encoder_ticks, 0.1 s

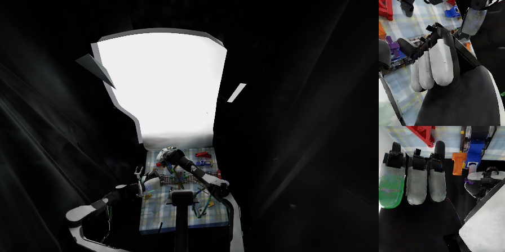R joints -4 -114 115 3 -37 -77, 518 96 98, -51 21 -84, -74 -60 30, 90, tips 48 137 67, 57 20 76, 27 85 -6, 44 78 -15, 57 75 -29. L joints 44 -51 66 58 -43 94, 489 194 106, 59 7 -80, 0 -100 -9, 10, tips 38 -90 69, 41 -57 75, 19 -77 4, 34 -75 -9, 48 -74 -22. Camera -47 -45 1183, 64 0 -77, -3 -100 -3
2004,748,3356,2078,1624,1174,90,48,137,67,57,20,76,27,85,-6,44,78,-15,57,75,-29,2551,1464,2793,2705,1557,3122,10,38,-90,69,41,-57,75,19,-77,4,34,-75,-9,48,-74,-22

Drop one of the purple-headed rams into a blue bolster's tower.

2004,748,3356,2078,1624,1174,95,48,136,67,57,20,76,27,85,-6,44,78,-15,57,75,-29,2549,1461,2798,2709,1562,3120,0,38,-90,69,41,-57,75,19,-77,4,34,-75,-9,48,-74,-22
